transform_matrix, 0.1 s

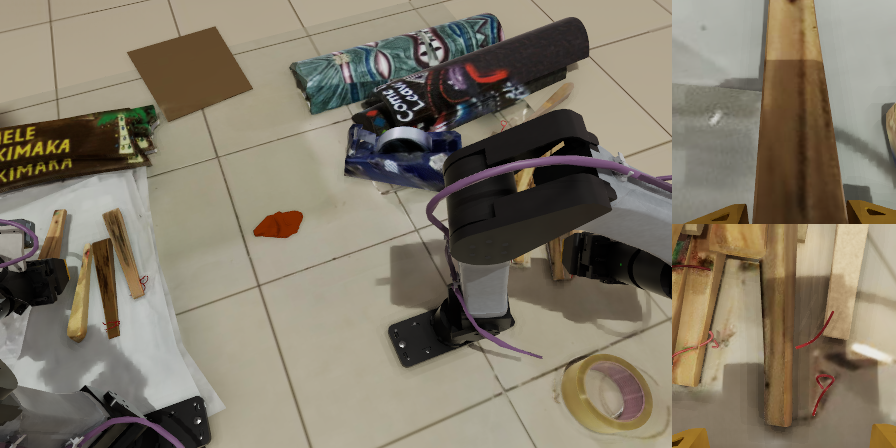R 12 -470 111, 53 -24 -81, -41 -91 0, 52. L 313 352 40, 68 -14 -72, -20 -98 0, 30. Camera -133 -8 697, 48 -16 -86, -34 -94 -1
right matrix: 0.741 -0.411 0.531 0.012 -0.332 -0.912 -0.242 -0.470 0.584 0.002 -0.812 0.111; gripper: 0.052
left matrix: 0.707 -0.204 0.677 0.313 -0.149 -0.979 -0.140 0.352 0.691 -0.002 -0.723 0.040; gripper: 0.030

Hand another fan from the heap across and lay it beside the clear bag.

right matrix: 0.739 -0.417 0.529 0.010 -0.338 -0.909 -0.244 -0.471 0.582 0.002 -0.813 0.112
left matrix: 0.715 -0.215 0.665 0.313 -0.149 -0.976 -0.156 0.346 0.683 0.013 -0.730 0.025; gripper: 0.000
